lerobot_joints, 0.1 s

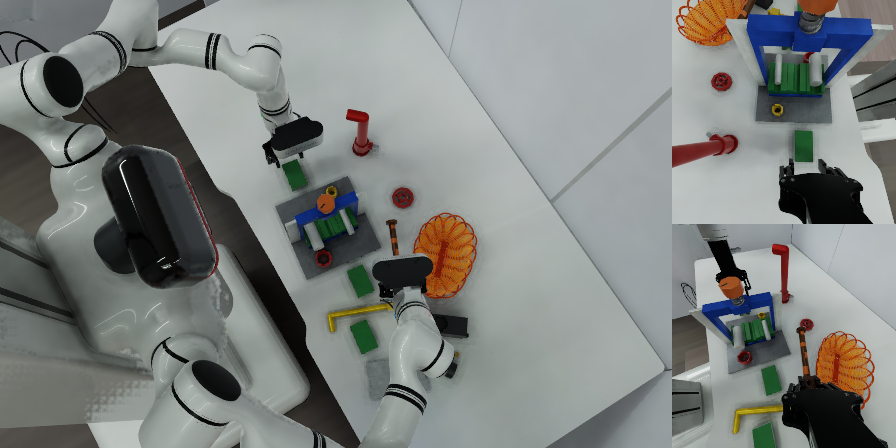R joints 29 80 -129 -82 -98 -49 -221, 362 -160 89, 21 45 -87, 92 -39 2, 20. L joints -34 -97 119 79 124 80 -121, 300 182 46, -2 -15 -99, -99 10 0, 46. Camera 144 -314 1347, 13 24 -96, 87 -49 -1
{"right_j1.pos": 29.5, "right_j2.pos": 80.0, "right_j3.pos": -128.7, "right_j4.pos": -82.3, "right_j5.pos": -98.3, "right_j6.pos": -48.6, "right_j7.pos": -221.4, "right_grip.pos": 36, "left_j1.pos": -33.6, "left_j2.pos": -97.1, "left_j3.pos": 119.4, "left_j4.pos": 78.9, "left_j5.pos": 124.2, "left_j6.pos": 80.1, "left_j7.pos": -120.6, "left_grip.pos": 84}

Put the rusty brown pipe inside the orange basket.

{"right_j1.pos": 30.7, "right_j2.pos": 81.0, "right_j3.pos": -126.6, "right_j4.pos": -77.8, "right_j5.pos": -99.1, "right_j6.pos": -48.6, "right_j7.pos": -217.9, "right_grip.pos": 0, "left_j1.pos": -33.6, "left_j2.pos": -97.1, "left_j3.pos": 119.4, "left_j4.pos": 78.9, "left_j5.pos": 124.2, "left_j6.pos": 80.1, "left_j7.pos": -120.6, "left_grip.pos": 85}
